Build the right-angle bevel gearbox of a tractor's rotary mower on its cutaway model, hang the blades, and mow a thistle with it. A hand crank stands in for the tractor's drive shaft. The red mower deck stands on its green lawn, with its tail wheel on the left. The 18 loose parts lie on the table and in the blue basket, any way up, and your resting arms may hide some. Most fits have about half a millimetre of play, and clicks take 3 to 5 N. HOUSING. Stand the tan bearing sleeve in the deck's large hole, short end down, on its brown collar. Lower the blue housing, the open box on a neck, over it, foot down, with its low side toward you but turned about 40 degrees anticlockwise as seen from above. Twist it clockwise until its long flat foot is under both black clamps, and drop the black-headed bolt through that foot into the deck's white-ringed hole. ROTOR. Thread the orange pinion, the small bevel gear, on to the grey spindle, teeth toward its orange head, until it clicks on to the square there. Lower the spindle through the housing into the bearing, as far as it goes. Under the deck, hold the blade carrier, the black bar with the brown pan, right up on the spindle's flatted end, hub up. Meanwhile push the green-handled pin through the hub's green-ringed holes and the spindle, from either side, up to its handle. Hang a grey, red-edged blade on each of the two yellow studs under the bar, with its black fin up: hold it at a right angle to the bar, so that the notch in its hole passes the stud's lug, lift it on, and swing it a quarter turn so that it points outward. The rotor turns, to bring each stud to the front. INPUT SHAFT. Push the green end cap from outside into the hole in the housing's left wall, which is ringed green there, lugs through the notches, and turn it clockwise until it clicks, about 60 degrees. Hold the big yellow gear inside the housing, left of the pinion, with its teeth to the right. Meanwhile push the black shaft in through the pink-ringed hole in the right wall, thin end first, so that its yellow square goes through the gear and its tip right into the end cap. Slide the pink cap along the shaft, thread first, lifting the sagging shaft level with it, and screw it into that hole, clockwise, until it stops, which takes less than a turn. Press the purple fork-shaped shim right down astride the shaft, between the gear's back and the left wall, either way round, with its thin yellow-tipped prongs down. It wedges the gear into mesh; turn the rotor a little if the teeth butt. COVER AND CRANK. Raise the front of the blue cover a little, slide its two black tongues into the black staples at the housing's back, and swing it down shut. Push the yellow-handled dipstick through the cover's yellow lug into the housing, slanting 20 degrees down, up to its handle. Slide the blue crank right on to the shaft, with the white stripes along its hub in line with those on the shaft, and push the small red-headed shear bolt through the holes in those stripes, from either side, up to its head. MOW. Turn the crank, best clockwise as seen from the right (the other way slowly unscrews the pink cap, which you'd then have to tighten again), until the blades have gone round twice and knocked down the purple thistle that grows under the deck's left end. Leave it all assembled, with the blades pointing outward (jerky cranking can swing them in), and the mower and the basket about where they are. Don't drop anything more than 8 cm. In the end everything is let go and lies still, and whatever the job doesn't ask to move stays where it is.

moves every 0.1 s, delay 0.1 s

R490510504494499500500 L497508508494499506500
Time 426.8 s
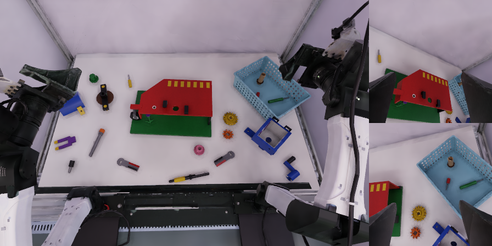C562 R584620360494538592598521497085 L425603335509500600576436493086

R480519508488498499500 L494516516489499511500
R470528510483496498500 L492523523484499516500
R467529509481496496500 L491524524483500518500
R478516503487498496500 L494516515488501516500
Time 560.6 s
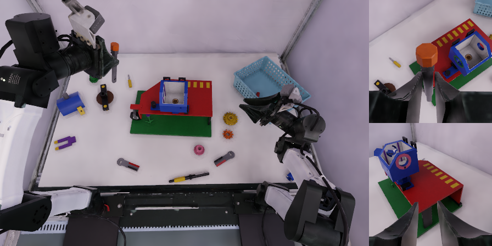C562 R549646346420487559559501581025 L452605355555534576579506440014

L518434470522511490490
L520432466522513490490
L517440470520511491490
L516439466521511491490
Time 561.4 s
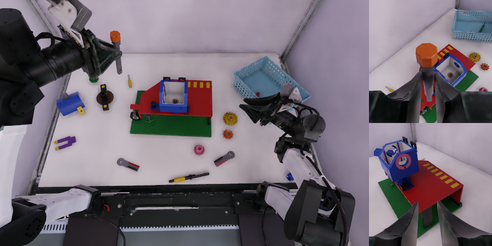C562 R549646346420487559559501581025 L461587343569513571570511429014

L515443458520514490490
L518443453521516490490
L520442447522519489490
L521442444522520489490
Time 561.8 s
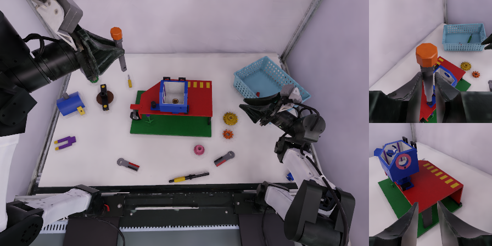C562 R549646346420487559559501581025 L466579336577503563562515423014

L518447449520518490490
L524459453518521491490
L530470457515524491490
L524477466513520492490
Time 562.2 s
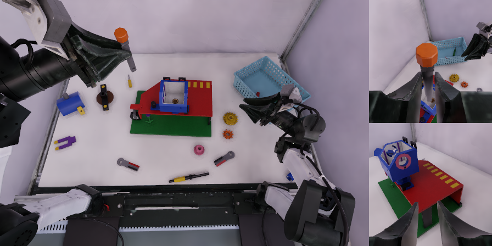C562 R549646346420487559559501581025 L474571325587492548548520415014

L527492475509518495490
L527501484506516496490
L532509487504517498490
L533517493502516499490
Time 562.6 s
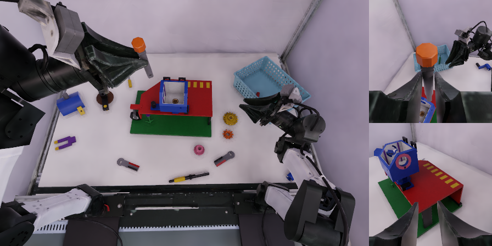C562 R549646346420487559559501581025 L483574321594491533534520408014

L532521497501514500490
L531524497500512500490
L521511494502509498490
L520511493502509498490
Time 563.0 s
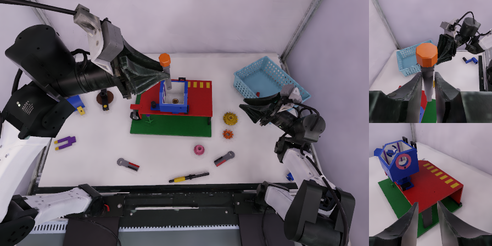C562 R549646346420487559559501581025 L493586323597498523523515404014

L520512494502509498490
L524520494501511499490
L520515495501509499490
L519518495501509499490
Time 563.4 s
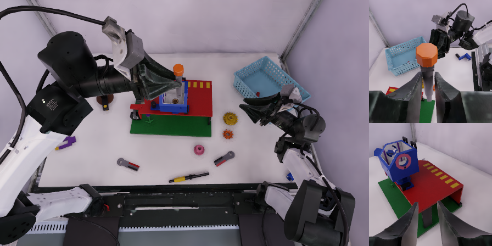C562 R549646346420487559559501581025 L499595324599502517516511402014

L519517493501509499490
L522522490501511499490
L518515491502510499490
L518518493501510499490
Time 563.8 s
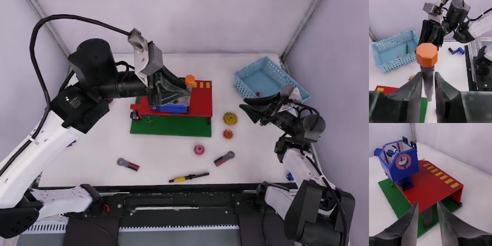C562 R549646346420487559559501581025 L505605325599507510510506401014

L518519493501510499490
L521524491501511499490
L517517491502510498490
R498493505498501501511 L516519493502510499490
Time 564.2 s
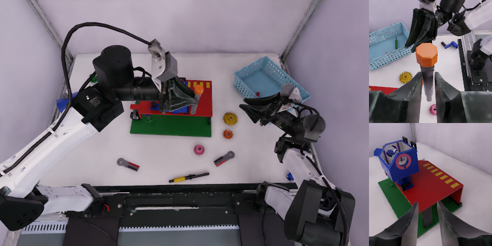C562 R549646346420487559559501581025 L510615325599511504504501400014

R495485510497502501511 L515519495502511498490
R495478514496503501508 L516521495502512498490
R491465512493506499500 L517528501501512499490
R489460508489509497500 L516529507501512499490
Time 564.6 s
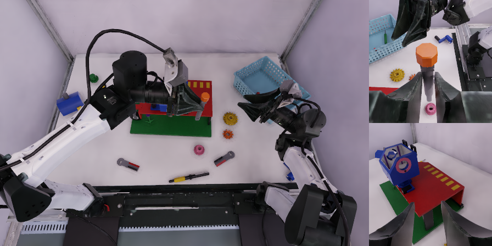C562 R548641348420488560560504580035 L514625327599515497498495400014

R489466505487510497500 L512521507502512498490
R485476497483511494500 L506513515503511496490
R482491492477512493500 L501505523505509495490
R484499491477511493500 L498494525506508493490
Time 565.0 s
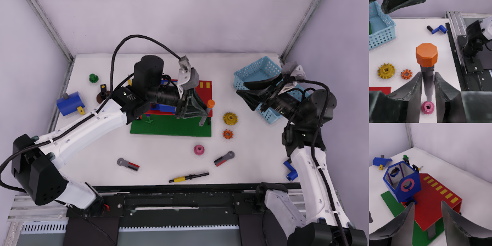C562 R541626348424496565564507576035 L518637331598519488491488401014

R478501492479512491500 L497487528508507492490
R475503496481514490500 L496483526508508491490
R475505499484513491500 L496480520509507491490
R476500502490514491500 L494484521508507492490
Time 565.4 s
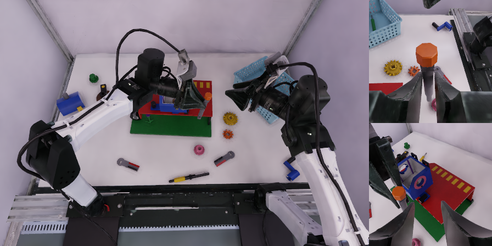C562 R530623342427513567568514572035 L517640342598517487489487401014

R482501507493516491500 L493486518508507493490
R483496507496515492500 L494485516508507493490
R484491509499512495500 L493487515507506494490
R491490513501512497500 L492488512506506494490
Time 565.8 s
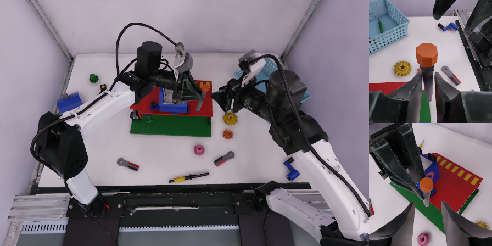C562 R522627343435526572576512564035 L515641349598515486487489401014

R493488513502510499500 L493488510505506494490
R491486511503507500500 L493488507505505495490
R492485510503505501500 L494487506505505495490
R493486510504503502500 L495485504506505495490
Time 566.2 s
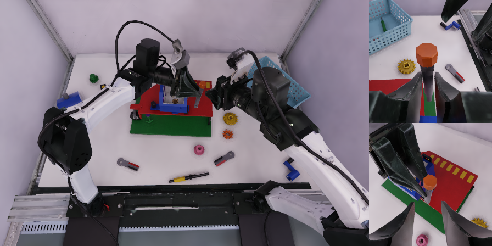C562 R519628346442530576581509559035 L514643353598514485486488402014

R493486510504502503500 L495485504506505495490
R492486510504501504500 L494487504505505495490
R490484510505500504500 L493489504505505495490
R491481509505500505500 L494489503504504496490
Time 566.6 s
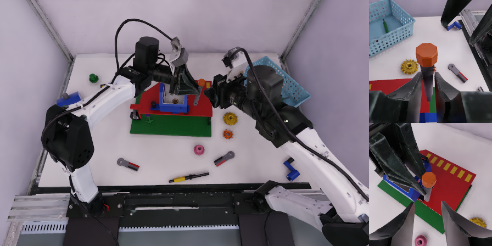C562 R519630348444532576582508557035 L513643355598513484485489402014

R492478507506499505500 L495486500505504496490
R493476504507499506500 L497484498506504496490
R493475503507499506500 L497483496506504495490
R494476503507499506500 L497484496505504496490
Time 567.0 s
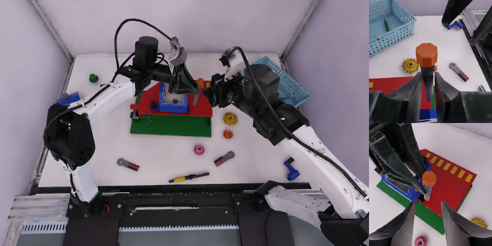C562 R518631349444532576582508556035 L513643356598513484485489402014

R494477503506499505500 L497485496505504496490
R494479502506499505500 L497486497505504496490
R495484501504499504500 L498487498504503497490
R497494500 L499489499504501497490
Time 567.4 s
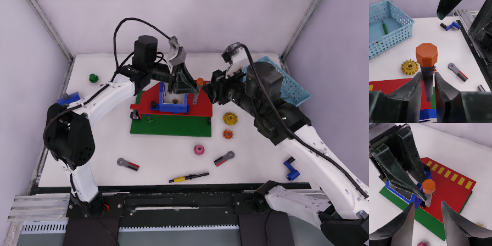C562 R517625350443525578582509557035 L512642356598511481482491402014

L500492499503500498490
L500495499
R500502499 L499497499
R501502500 L499498498
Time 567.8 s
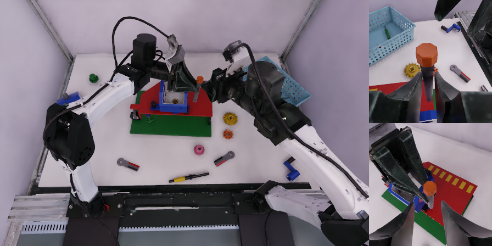C562 R517624350442524578581509557035 L512640356598510480481495402014

R501502500 L499499498
R501502500 L499499498
R500502500 L499499498
R501502500
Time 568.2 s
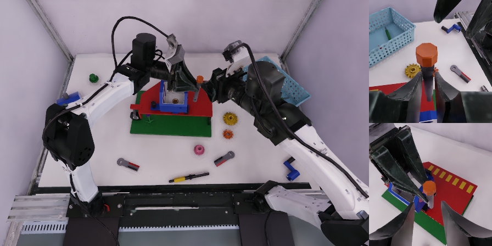C562 R517624350442524578581509557035 L512639356598509481481496402014

R501502500 L500504499
R501502500 L500505500
R500502500 L500505501
R500502500 L501503501
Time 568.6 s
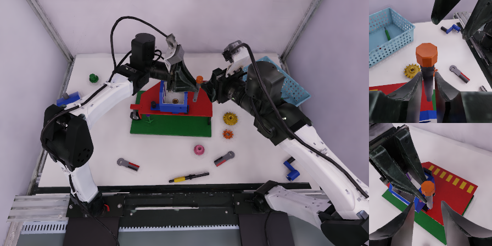C562 R517624350442524578581510558035 L512639355598510480481495402014

R500502500 L501503501
R501502500 L501502501
L501503501
L501502501
L501502501
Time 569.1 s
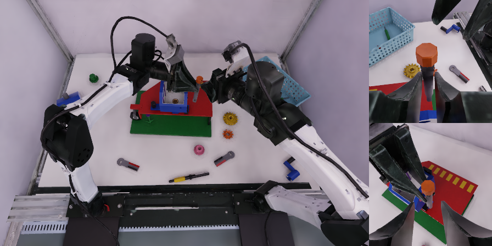C562 R517625350442525578581510557035 L512639355598510481481495402014

L501502501
L500502501
hold
R497501506501500498500
R494502511502500497500
R493503515502500497500
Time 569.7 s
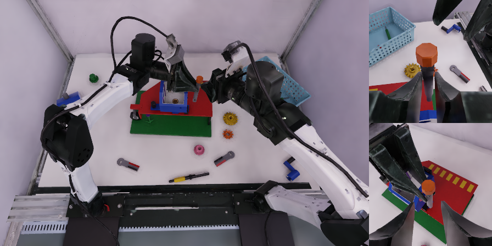C562 R516625351442526577581510557035 L512639356598510481482495402014

R493503514502500498500
R493498512503500500500
R494493511505500501500
R494491511505500502500
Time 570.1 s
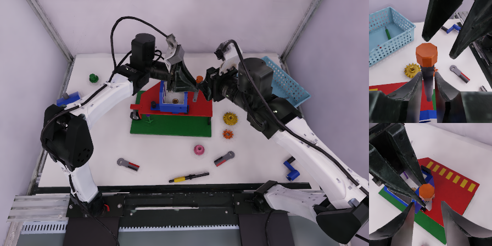C562 R514629354443530577581509557035 L512639356598510481482495402014

R495491509505500502500
R495491509504500502500
R494492508504500502500
R496491507504500502500
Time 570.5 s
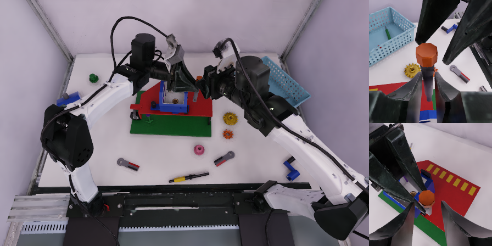C562 R513629356443529577581509557035 L512639356598510481482495402014

R497492505504500502500
R498492503504500502500
R498492503504500502500
R499492503503501502500
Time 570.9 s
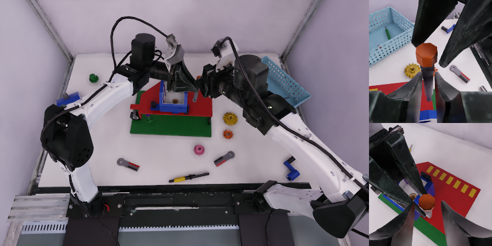C562 R512629356443528577581509557035 L512639356598510481482495402014

R499493503503501502500
R499494502
R499496502
R500498501
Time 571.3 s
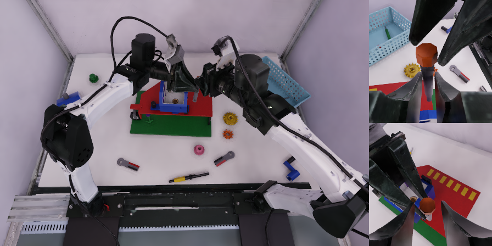C562 R512627357442526578581509558035 L512639355598510481482494402014

hold
hold
R500502499
R500502499
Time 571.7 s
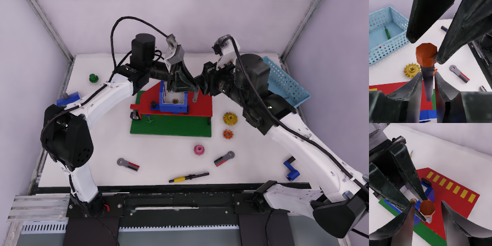C562 R512626357443525578582509557035 L512639356598510481482494402014

R500502499
R500502499
R500502499
R500502499
R500502499
R500502499
R500502499
R500502499
R500502499
R500502499
R500502499
R500502499
R500502499499500499465
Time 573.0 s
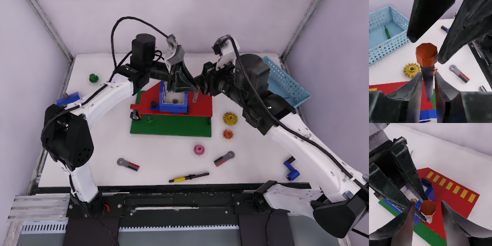C562 R512626357443525578582509557035 L512640356598510481482494402014

R500502499499500499465
R501502500500500499476
R501502500500500499480
R501502500500500499480
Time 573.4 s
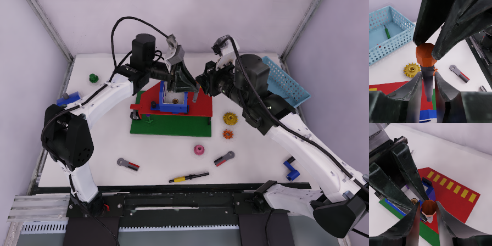C562 R511626357442525578581509557020 L512640356598510481482494402014

R501502500500500499480
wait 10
L500499500500501500514
L500499500500501500513
L500499500500501500512
R500498501
R499494502 L500502501
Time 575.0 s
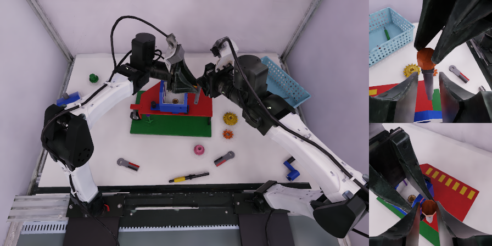C562 R512629357443528577581507558020 L512639355598509480481495402026

R499493502501500503490 L500503501
R499493502501500503490 L500502501
R498493502501500503490 L494500502
R497493501501500503490 L488498502
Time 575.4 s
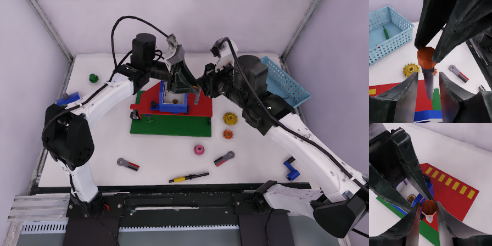C562 R512629357443528577581507558020 L512640355597510480481494402026

R497493501501500503490 L485497503501499500500
R498494501 L488496501
R499495501 L490495498
R499496501 L492494496
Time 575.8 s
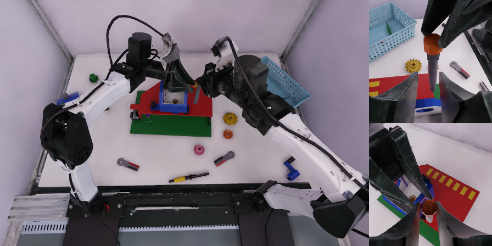C562 R512628357443526578582508557020 L508641358598511482482493402026

R499497500 L491494496
R499498500 L489493497
L489493497
L490492496
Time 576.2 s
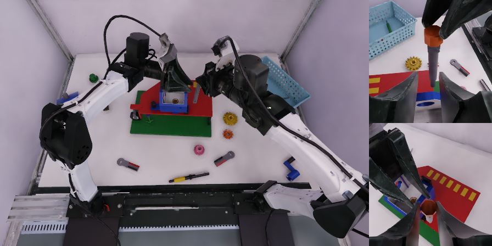C562 R512627357443526578582509557020 L505642359598511482483493402026

L493491495
L496491494
L498490494
L499489494
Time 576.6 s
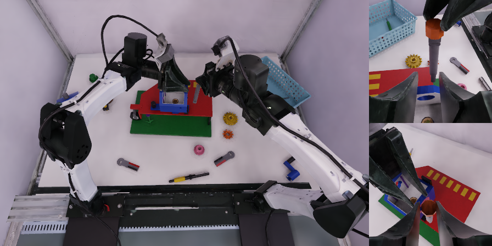C562 R512627357443526578582509557020 L504642359598511482482492402026

L499489494
L499489494
L499489494
L499490495
L499490495
L499494497
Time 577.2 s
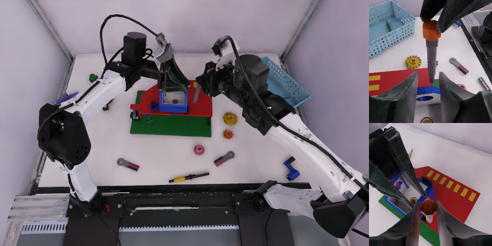C562 R512627357443525578582509557020 L504640358598510481482494402026

L500499499
L501503500
L501504501
L501504501
